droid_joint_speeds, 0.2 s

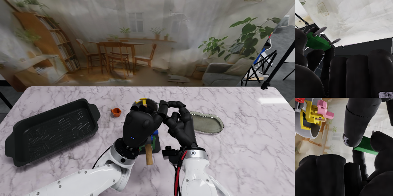R joints 78 60 -127 -123 4 7 -47, 411 -62 315, 48 77 42, -88 40 27, 24, tips -17 -131 185, -2 -166 194, -24 -135 99, -2 -129 88, 10 -129 84. L joints 70 -59 -24 -98 85 43 46, 407 -52 317, 67 -72 -20, 24 -4 97, 38, tips -21 129 201, -6 174 192, -23 135 90, -9 132 79, 7 126 76. Camera 96 -11 705, 68 0 -73, 0 -100 1

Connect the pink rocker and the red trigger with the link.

[0.01, 0.01, 0.00, 0.00, 0.00, 0.02, 0.00, 0.72, 0.000, 0.000, 0.000, 0.000, 0.000, 0.000, 0.000, 0.000, 0.000, 0.000, 0.000, 0.000, 0.000, 0.000, 0.000, 0.00, 0.00, 0.00, 0.00, 0.00, 0.00, 0.00, 0.74, 0.000, 0.000, 0.000, 0.000, 0.000, 0.000, 0.000, 0.000, 0.000, 0.000, 0.000, 0.000, 0.000, 0.000, 0.000]
